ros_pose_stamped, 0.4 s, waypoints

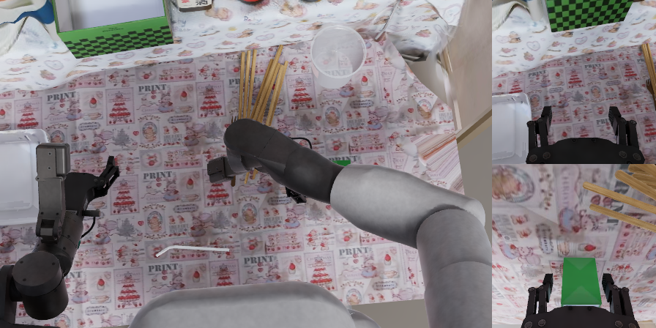R 331 -140 30, -1 -34 -94, 100 -1 0, 63. L 355 222 219, 78 -13 -61, -16 -99 1, 72. Camera 85 -10 1309, 21 -2 -98, -10 -99 0
right_pose: {position: {x: 0.3315, y: -0.1398, z: 0.0297}, orientation: {x: 0.701, y: 0.692, z: -0.125, w: 0.123}}
right_gripper: {position: 0.0633}
left_pose: {position: {x: 0.3553, y: 0.2221, z: 0.2190}, orientation: {x: 0.894, y: -0.070, z: 0.442, w: 0.040}}
left_gripper: {position: 0.0724}

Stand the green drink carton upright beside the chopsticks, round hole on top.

right_pose: {position: {x: 0.3308, y: -0.1718, z: 0.0312}, orientation: {x: 0.711, y: 0.700, z: 0.044, w: -0.048}}
right_gripper: {position: 0.0636}
